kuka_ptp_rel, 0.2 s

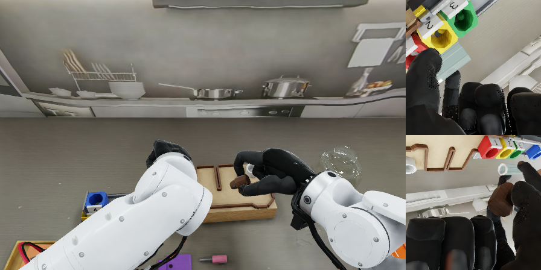R joints -59 -28 29 -113 -11 11 -10, 444 -87 219, -2 82 -57, -100 -5 -4, 20, tips -18 -132 176, -19 -171 174, -13 -137 112, 2 -131 102, 13 -132 90. L joints 61 -75 -39 -97 104 21 -70, 495 60 143, 5 2 -100, 99 14 6, 21, tips 3 133 182, 0 170 180, 2 139 117, 13 138 107, 27 128 86. Camera 73 -8 682, 73 0 -68, 1 -100 1

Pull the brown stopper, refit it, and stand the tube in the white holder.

R: GRIP(0.0)
L: PTP_REL {A1 3.40, A2 1.04, A3 -2.58, A4 -4.17, A5 -4.10, A6 2.38, A7 3.67}
L: GRIP(0.0)
